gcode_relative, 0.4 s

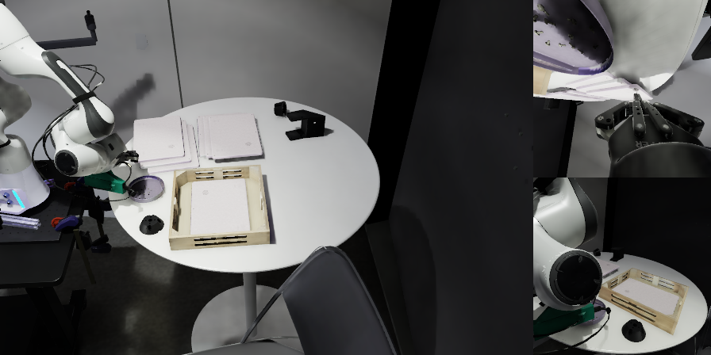R 379 42 55, 23 81 -54, -96 28 1, 2. Camera 828 -1202 1006, 0 76 -65, 100 0 0

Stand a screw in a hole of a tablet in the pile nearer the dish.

G91 G1 X-0.1 Y0.1 Z-1.0 A0.0 B0.0 C0.0 S1.4
